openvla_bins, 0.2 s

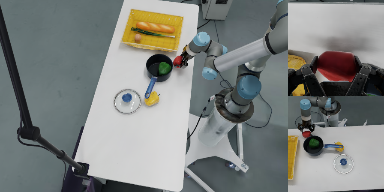R 242 -226 1482, -22 25 94, -18 94 -29, 73. Camera 1266, 0 -46 -89

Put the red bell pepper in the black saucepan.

127 118 104 128 127 126 96
